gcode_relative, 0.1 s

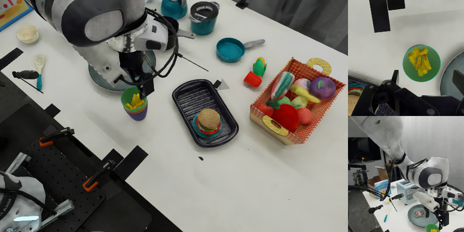R 412 -43 157, -13 1 -99, 11 99 0, 88. Camera 215 -359 684, 35 29 -89, 64 -77 0

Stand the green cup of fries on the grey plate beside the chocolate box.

G91 G1 X-1.5 Y0.3 Z-8.2
